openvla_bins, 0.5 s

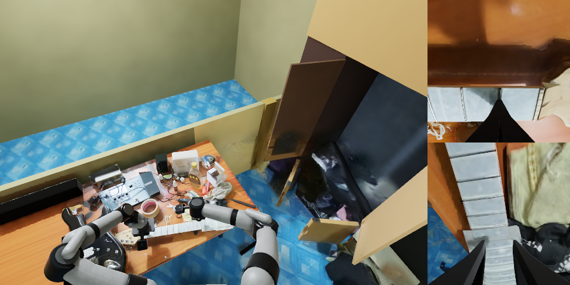R -76 383 1136, -2 71 71, -3 -71 71, 27. L -335 456 1115, -1 68 73, -98 13 -13, 0. Camera 1179, 1 -68 -73

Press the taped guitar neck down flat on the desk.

127 133 134 128 128 128 82 128 129 131 129 128 127 0
